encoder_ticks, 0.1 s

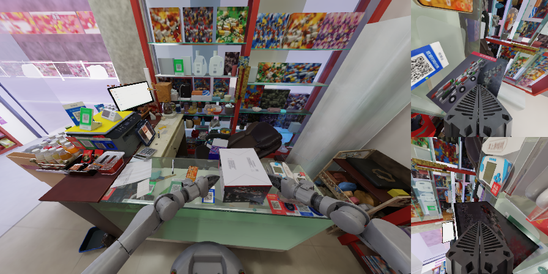R joints -82 -33 26 -97 123 -42 -13, 494 -347 142, 81 39 -44, -41 -17 -90, 0. L joints 66 29 24 -109 -127 13 16, 485 -52 140, 64 -70 -33, 48 1 88, 0. Base. Camera 62 23 743, 81 0 -58, 0 -100 1
1112,1668,2338,941,3453,1573,1902,0,2799,2373,2317,811,604,2195,2236,0,0,0,2048

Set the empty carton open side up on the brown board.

1127,1671,2336,945,3443,1573,1898,0,2787,2368,2318,818,602,2192,2244,0,0,0,2048
